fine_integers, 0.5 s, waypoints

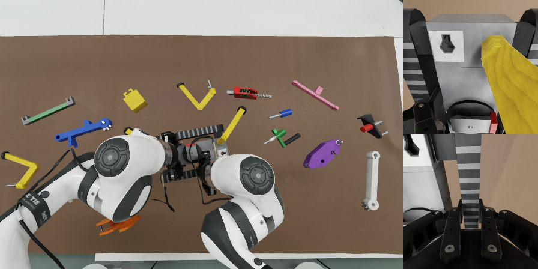R 416 1 40, -3 29 -96, -99 -15 -1, 25. L 473 68 51, 2 -26 -97, 98 18 -3, 69. Camera 462 0 748, 11 0 -99, 0 -100 0
41634,135,3978,-22184,18973,3206,2538,47283,6800,5077,18805,22702,-2852,6882

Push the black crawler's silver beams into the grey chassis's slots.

41603,144,3945,-22186,18965,3198,3908,46939,6902,5024,18800,22738,-2870,8266
